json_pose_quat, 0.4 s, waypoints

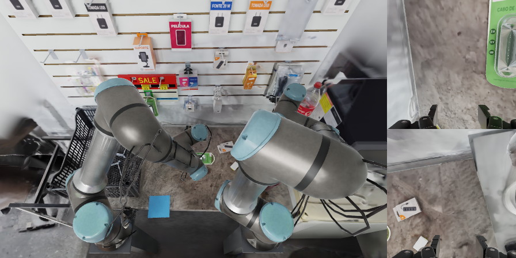R 439 -410 291, 9 -1 -100, -18 -98 0, 52. L 488 24 116, 38 27 -88, -92 4 -38, 58. Camera -128 -32 1162, 55 0 -83, 0 -100 0
{"right": {"position": [0.439, -0.410, 0.291], "rotation": [0.003, 0.995, -0.089, 0.044], "gripper": 0.052}, "left": {"position": [0.488, 0.024, 0.116], "rotation": [0.237, -0.690, 0.682, -0.042], "gripper": 0.058}}

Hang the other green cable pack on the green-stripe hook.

{"left": {"position": [0.429, -0.066, 0.049], "rotation": [0.189, -0.680, 0.683, 0.190]}}
